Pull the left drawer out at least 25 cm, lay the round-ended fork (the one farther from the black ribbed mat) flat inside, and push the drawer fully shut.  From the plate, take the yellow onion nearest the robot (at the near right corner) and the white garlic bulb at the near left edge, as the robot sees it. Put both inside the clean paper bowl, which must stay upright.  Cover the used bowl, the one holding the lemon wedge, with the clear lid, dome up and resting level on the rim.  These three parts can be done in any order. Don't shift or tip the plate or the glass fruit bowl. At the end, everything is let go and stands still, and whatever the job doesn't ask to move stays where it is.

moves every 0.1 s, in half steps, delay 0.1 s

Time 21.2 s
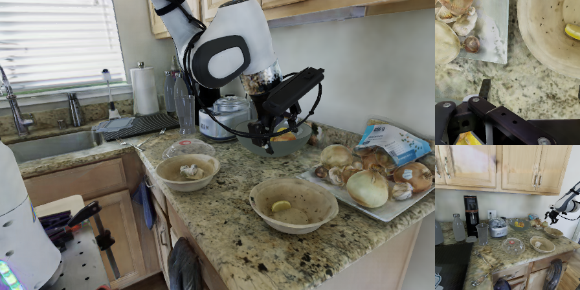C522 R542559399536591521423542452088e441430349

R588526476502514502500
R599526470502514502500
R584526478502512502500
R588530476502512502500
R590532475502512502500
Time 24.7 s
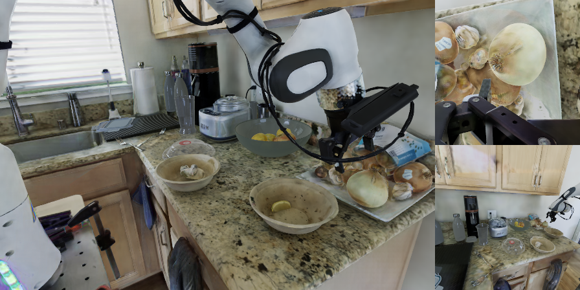C522 R580566383539591514415541468088e462445351

R494496499
R494496499
R494498499
R494498499
R494500499
R496500499
hold
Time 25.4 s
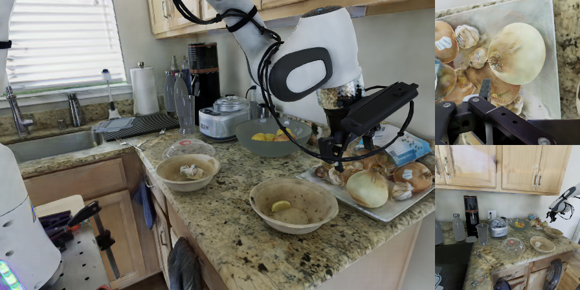C522 R580565383539591514415541468088e462445351

hold
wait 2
R516516503499498506500
R531532506496498511500
R553550510492498519500
R577568513489496524500
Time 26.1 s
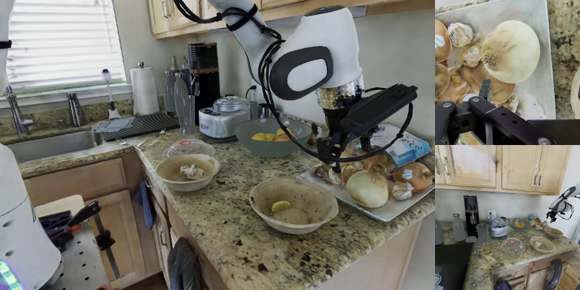C522 R579567384534593514413537467088e463446351

R575564511490498518500
R575570511486498522500
R568574509482500527500
R558560507484500521500
R558558507484502517500
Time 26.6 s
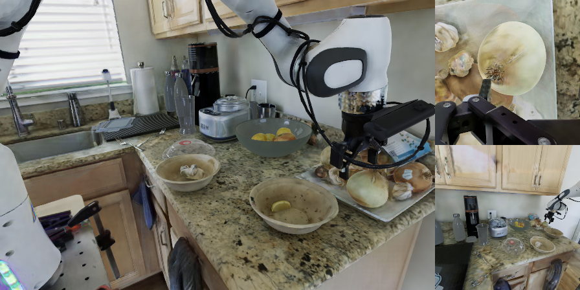C522 R584575385516598510409519463088e471456354

R551558502485504513500
R545554499488504512500
R542552496489504506500
R538550495490504500500
R532546492490504498500
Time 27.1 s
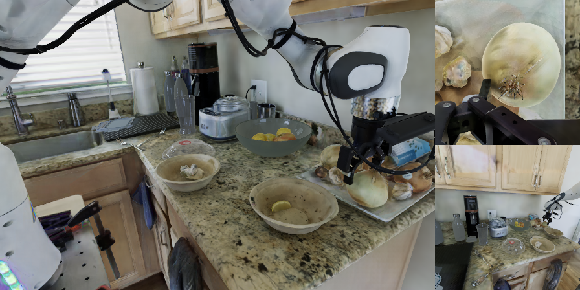C522 R588581387506600507408509462088e477467356

R528538491492504498500
R522536490492504498500
R520538490492504498500
R518542489492504498500
R519542487492504498500
